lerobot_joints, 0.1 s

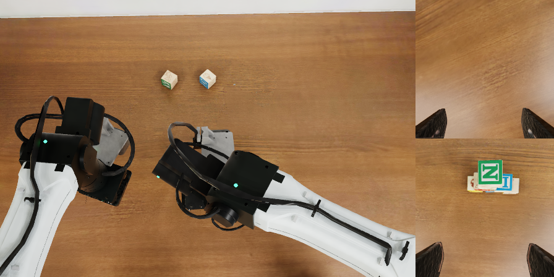R joints 57 90 82 -66 19 54, 225 10 194, 38 3 -92, 3 -100 -2, 66. L joints -8 78 60 -65 1 15, 244 215 135, 12 -5 -99, -37 -93 0, 66. Camera 18 45 888, 39 -4 -92, -3 -100 3
{"right_j1.pos": 57.1, "right_j2.pos": 90.4, "right_j3.pos": 82.2, "right_j4.pos": -66.3, "right_j5.pos": 18.7, "right_j6.pos": 53.9, "right_grip.pos": 66, "left_j1.pos": -7.5, "left_j2.pos": 78.1, "left_j3.pos": 59.8, "left_j4.pos": -64.8, "left_j5.pos": 1.3, "left_j6.pos": 14.8, "left_grip.pos": 66}

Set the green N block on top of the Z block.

{"right_j1.pos": 58.6, "right_j2.pos": 89.8, "right_j3.pos": 80.1, "right_j4.pos": -65.2, "right_j5.pos": 21.4, "right_j6.pos": 55.8, "right_grip.pos": 66, "left_j1.pos": -7.5, "left_j2.pos": 78.1, "left_j3.pos": 59.8, "left_j4.pos": -64.8, "left_j5.pos": 1.3, "left_j6.pos": 14.8, "left_grip.pos": 66}
